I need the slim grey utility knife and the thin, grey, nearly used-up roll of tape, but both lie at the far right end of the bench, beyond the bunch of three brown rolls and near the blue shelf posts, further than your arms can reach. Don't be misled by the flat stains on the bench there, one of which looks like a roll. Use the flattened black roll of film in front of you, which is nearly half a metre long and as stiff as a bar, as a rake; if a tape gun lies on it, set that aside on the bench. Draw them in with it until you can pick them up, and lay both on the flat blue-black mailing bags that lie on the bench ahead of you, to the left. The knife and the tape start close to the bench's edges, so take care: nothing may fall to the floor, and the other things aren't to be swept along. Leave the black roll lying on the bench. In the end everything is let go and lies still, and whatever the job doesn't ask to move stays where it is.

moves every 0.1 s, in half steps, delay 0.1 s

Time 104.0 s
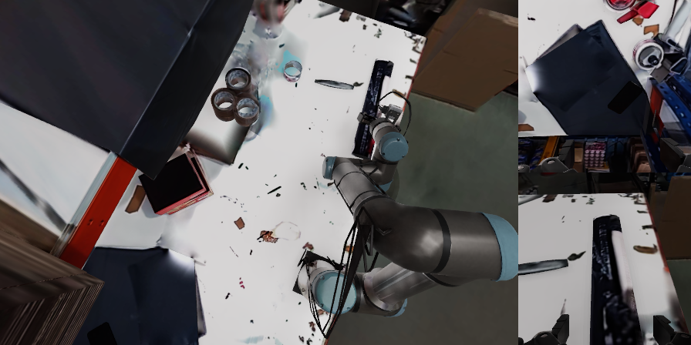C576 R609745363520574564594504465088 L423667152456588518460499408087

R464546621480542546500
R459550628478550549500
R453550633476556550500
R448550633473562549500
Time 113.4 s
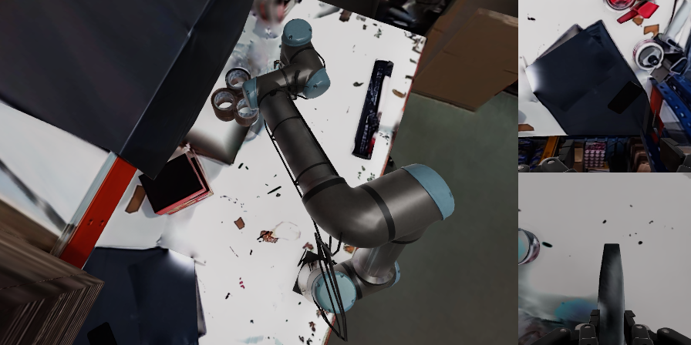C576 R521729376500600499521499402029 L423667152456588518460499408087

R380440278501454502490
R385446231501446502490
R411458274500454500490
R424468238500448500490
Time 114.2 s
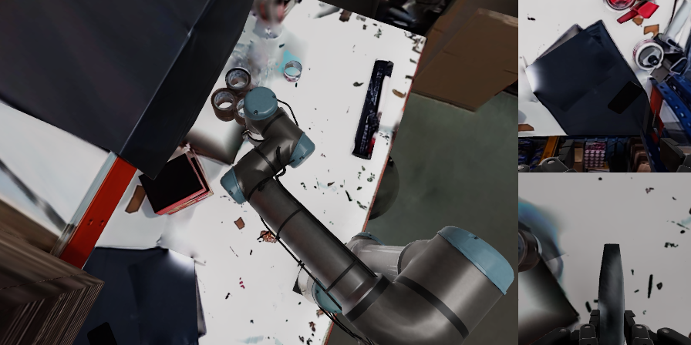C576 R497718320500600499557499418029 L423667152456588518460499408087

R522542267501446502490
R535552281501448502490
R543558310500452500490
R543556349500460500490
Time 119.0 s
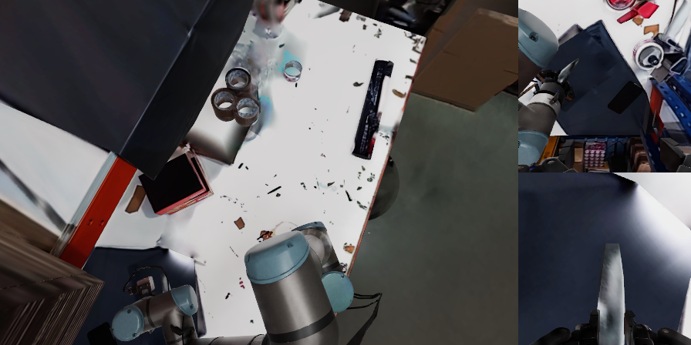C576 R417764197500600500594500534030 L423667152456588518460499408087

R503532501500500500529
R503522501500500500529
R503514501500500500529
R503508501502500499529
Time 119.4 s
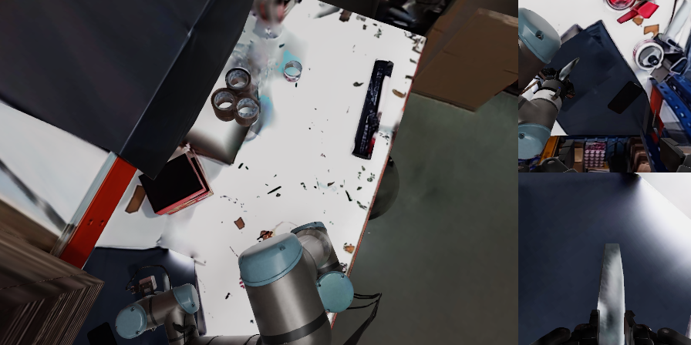C576 R417768197500600500594500534030 L423667152456588518460499408087

R503506501502500499529
R503504501502500499514
hold
hold
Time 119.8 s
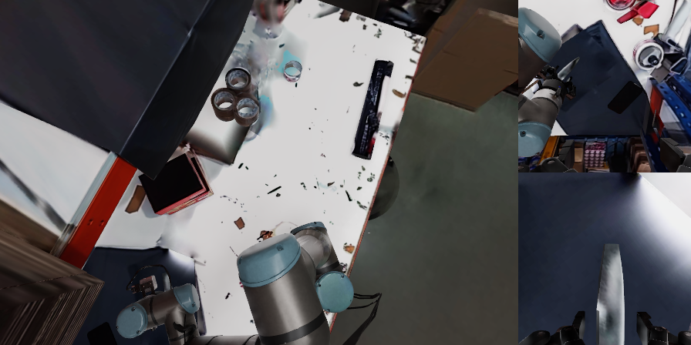C576 R417769198500600500594500534058 L423667152456588518460499408087

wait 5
R499486498
R499474498
R499462498
R497452499
R497448499
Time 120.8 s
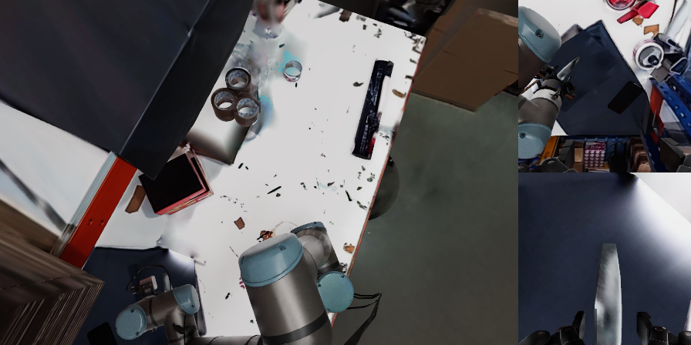C576 R418767198501600501594499534058 L423667152456588518460499408087

R497448499
R497446499
R497446499
R497456499
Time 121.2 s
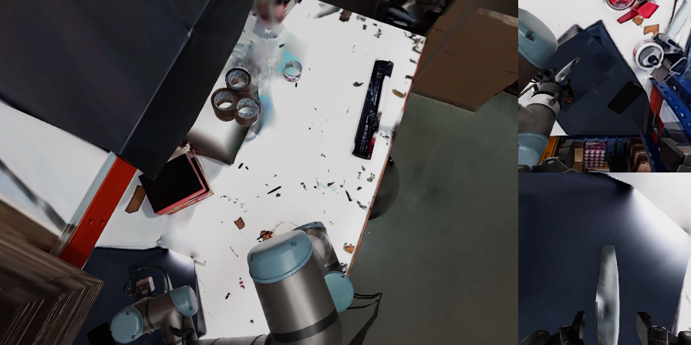C576 R418761198501600501594499534058 L423667152456588518460499408087

R497468499
R497480499
R497488499
R497492499
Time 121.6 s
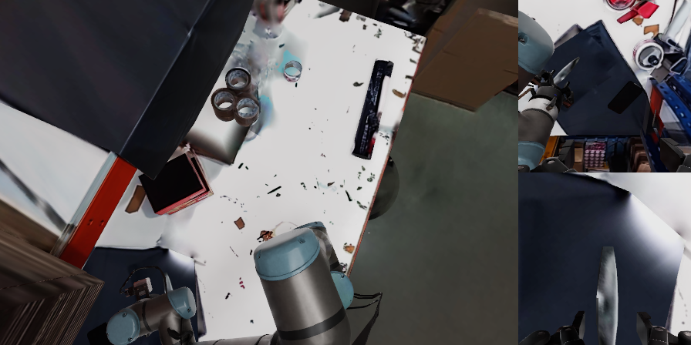C576 R418757198501600501594499534058 L423667152456588518460499408087

R497494499
hold
hold
hold
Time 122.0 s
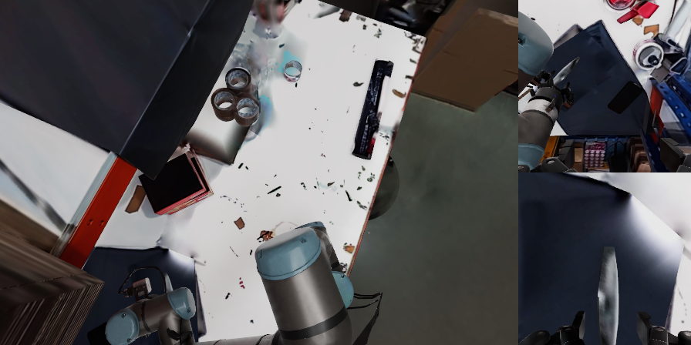C576 R417756198500600501594500534058 L423667152456588518460499408087

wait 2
R503500510500502500500
R509494536500508500500
R519484578500516500500
R537472627500524500500
R559460676500536500500
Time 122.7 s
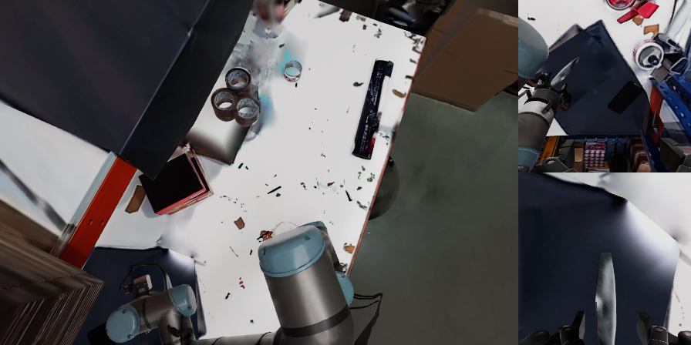C576 R418755201500600500595500531058 L423667152456588518460499408087

R586450721500544500500
R575460681499538498500
R603456706499544498500
R636452722499550498500
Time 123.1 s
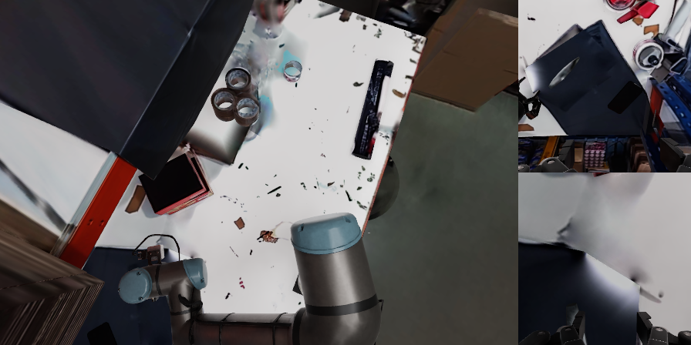C576 R426750224500600500599500516058 L423667152456588518460499408087

R618462680500542500500
R655458702500550500500
R695458711500558500500
R665466668500548500500
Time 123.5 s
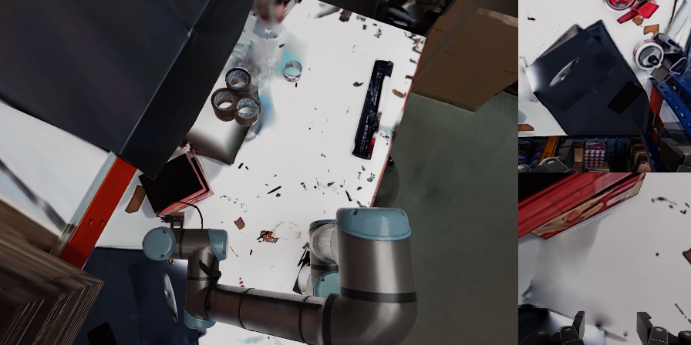C576 R440744248500600500600500496058 L423667152456588518460499408087

R706466674500556500500
R658476622500542500500
R703474628499550498500
R744476626499560498500
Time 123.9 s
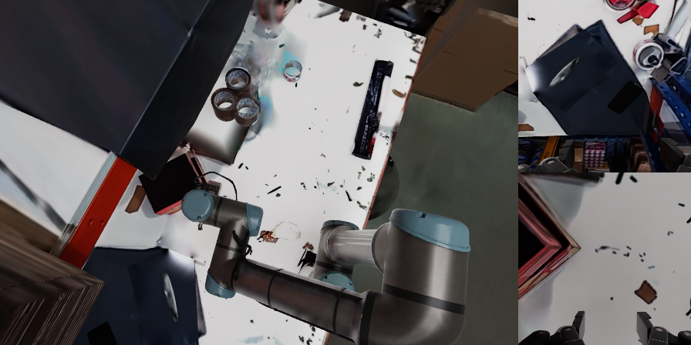C576 R462740269499600500597501475058 L423667152456588518460499408087

R706482598499550498500
R742484589500558500500
R765488568500562500500
R714492547500550500500
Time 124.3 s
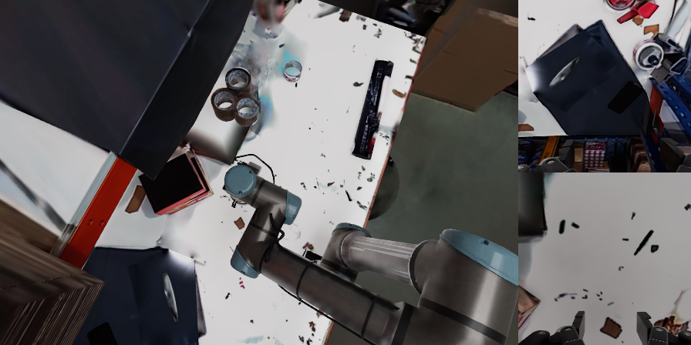C576 R485737281500600500590500456058 L423667152456588518460499408087

R733496528500556500500
R742500506499558498500
R755504486499564498500
R701506482499550498500
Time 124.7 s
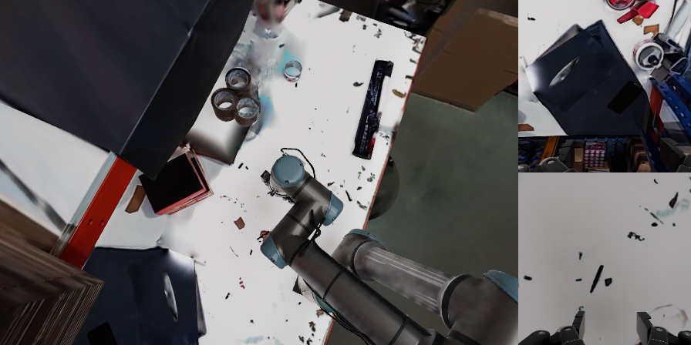C576 R517736287500600500575500434058 L423667152456588518460499408087

R693510466499550498500
R678514453500548500500
R669516444500548500500
R654516441500544500500
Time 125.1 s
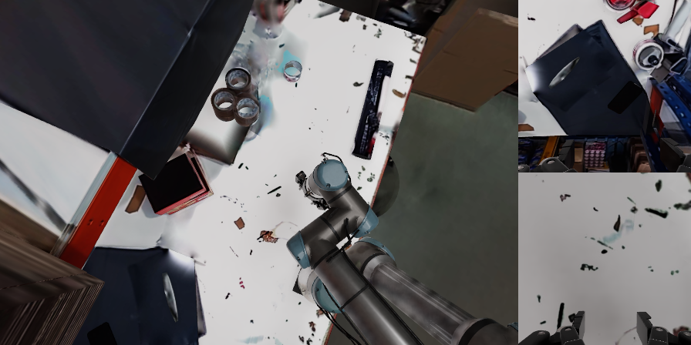C576 R541737284500600500559500419058 L423667152456588518460499408087

R624516444499538498500
R591514454499528498500
R558510469499518498500
R535508480499510498500
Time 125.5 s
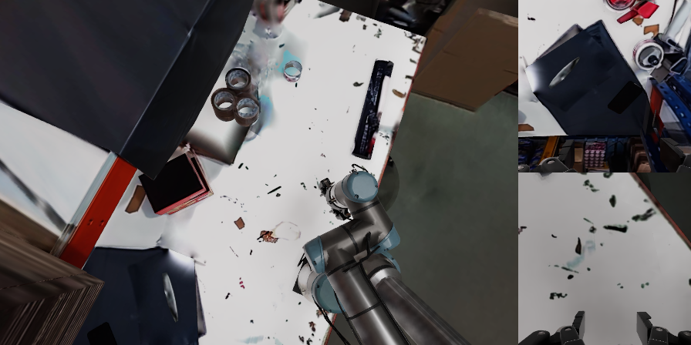C576 R556738279500600500546500411058 L423667152456588518460499408087

R519504488
R511504495
R505504497
R504504498
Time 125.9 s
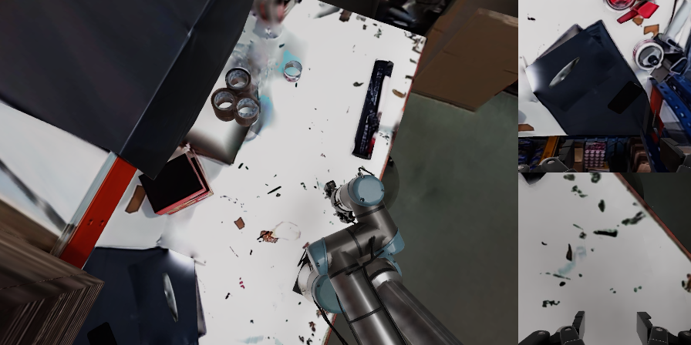C576 R560739276500600500543500409058 L423667152456588518460499408087

hold
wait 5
R498494505
R492484520
R485466541
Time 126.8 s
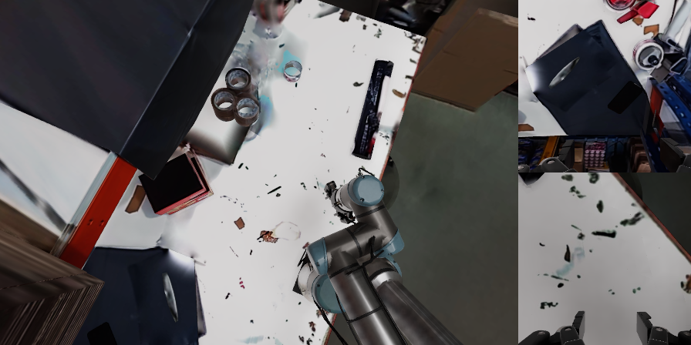C576 R561739276501600500542500409058 L423667152456588518460499408087

R475444571501502502500
R466426602
R456412636501504502500
R448404669
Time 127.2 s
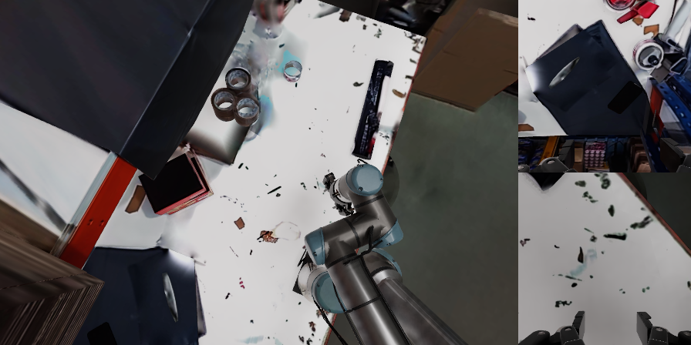C576 R558734284500600500542500409058 L423667152456588518460499408087

R440402702500506500500
R435408732
R448432687
R447444706
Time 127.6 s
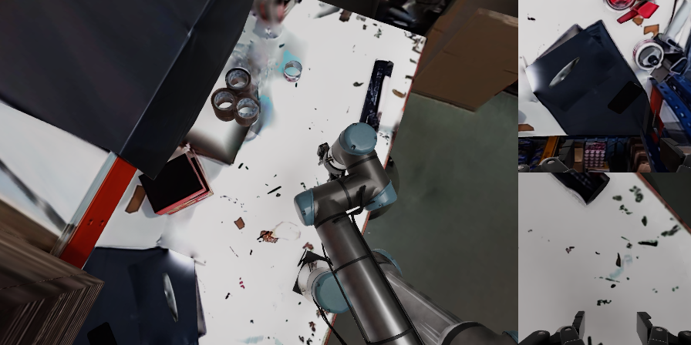C576 R551722306500600500540500408058 L423667152456588518460499408087

R446458726500504500500
R443472761500506500500
R457484712
R457502730
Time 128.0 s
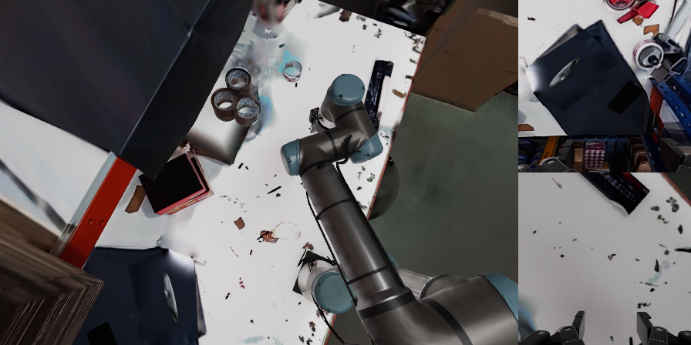C576 R545716332500600500539500408058 L423667152456588518460499408087

R460524742500506500500
R460548764
R470546712
R474566715500504500500
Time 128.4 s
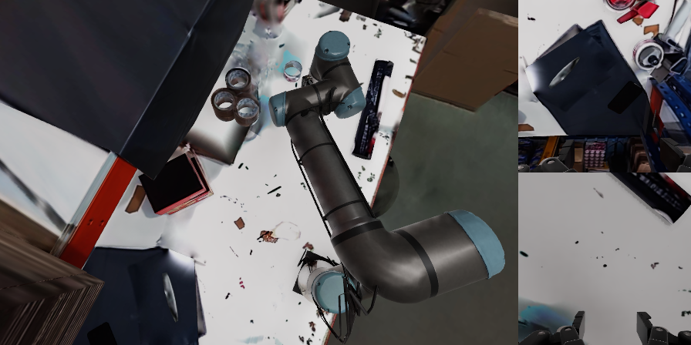C576 R539718361500600500537500407058 L423667152456588518460499408087

R480586714500504500500
R483608721500506500500
R488626721
R494638707
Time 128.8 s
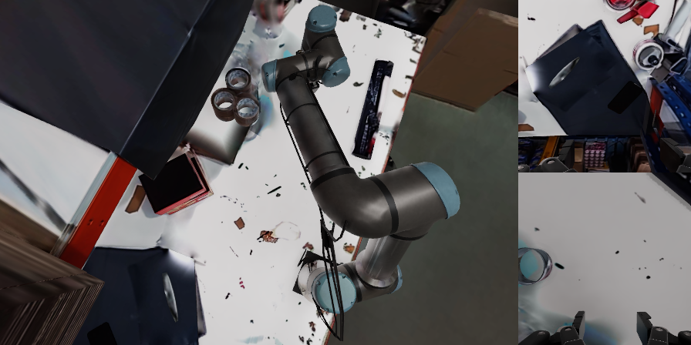C576 R536728387500600500535499406058 L423667152456588518460499408087

R500640683500506500500
R505636657
R508622628
R509602598
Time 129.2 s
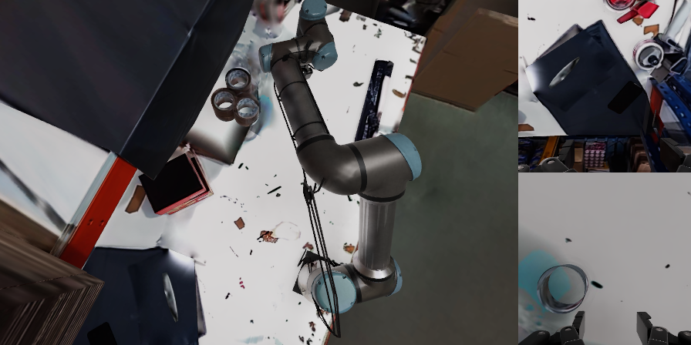C576 R536744410500600500533499406058 L423667152456588518460499408087

R507576568
R505550542
R504528525
R502514513
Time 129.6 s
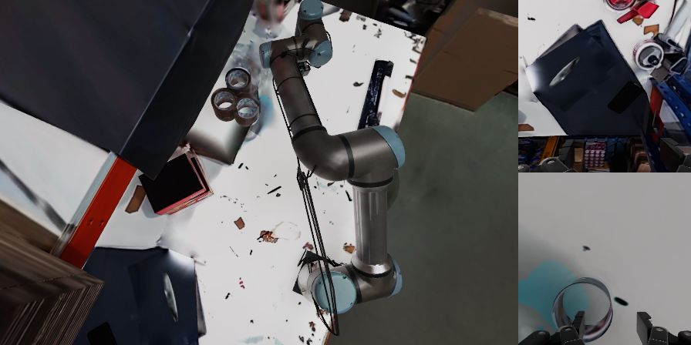C576 R537754419500600500533499405058 L423667152456588518460499408087

R501506506
hold
hold
hold
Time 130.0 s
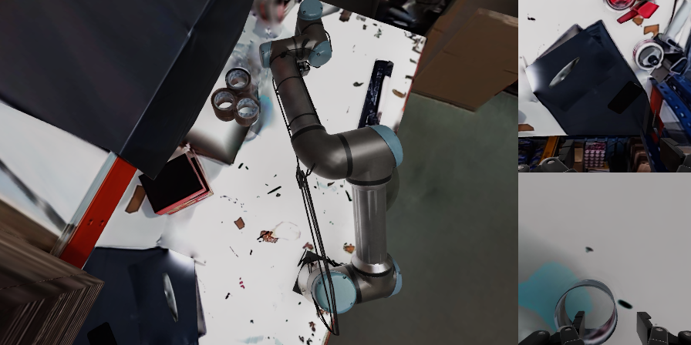C576 R537756421500600500532499405058 L423667152456588518460499408087

hold
R501510497500500500486
R500522496500500500486
R501534493500500500486
R500538491
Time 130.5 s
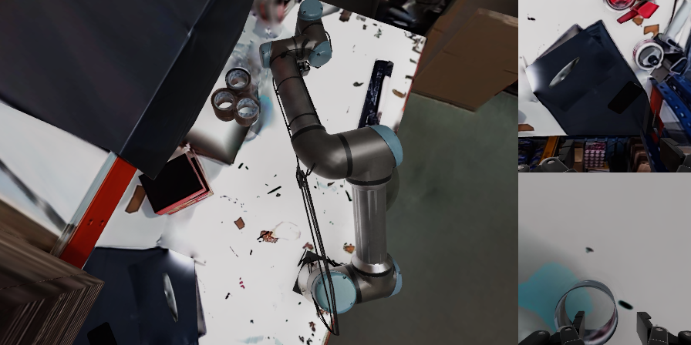C576 R537756421500600500532500405055 L423667152456588518460499408087

R500542491500500500492
R500544491
R499546489
R499544489
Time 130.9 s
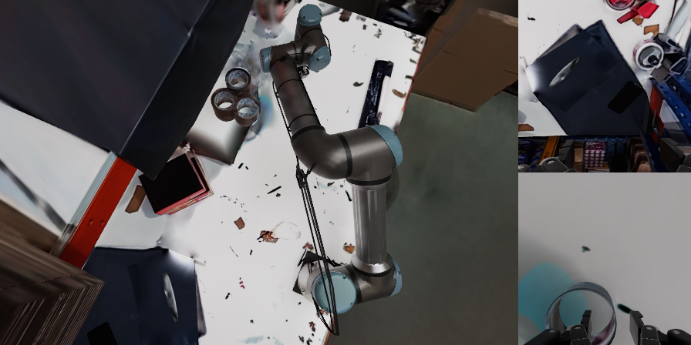C576 R537760420500600500532500405044 L423667152456588518460499408087

R498534492500500500460
R499524494500500500460
R498514496500500500460
R498508496
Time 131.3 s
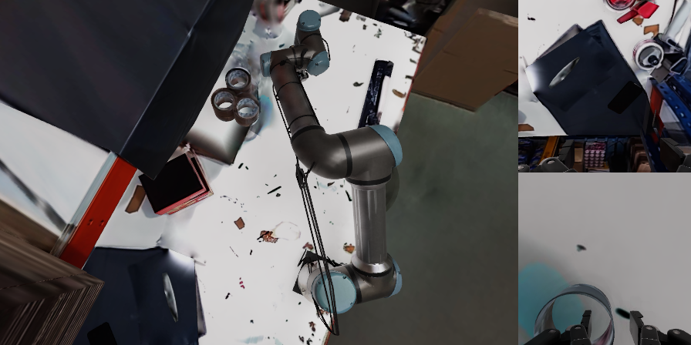C576 R537765419500600500532500405044 L423667152456588518460499408087

R496504497500500500463
R497504499500500500477
R497502499500500500491
hold
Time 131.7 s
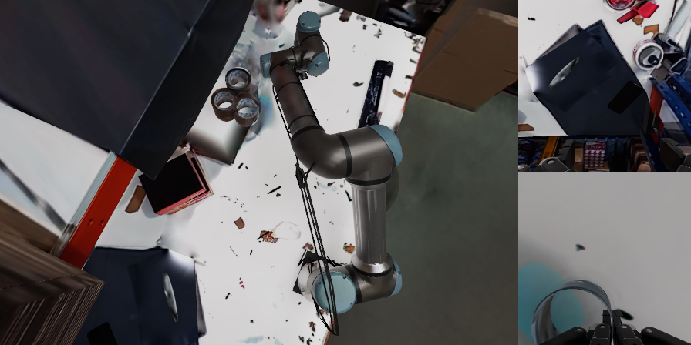C576 R537766419500600500532500405005 L423667152456588518460499408087

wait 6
R499488498
R499476498
R499464498
R499454498
R499442503
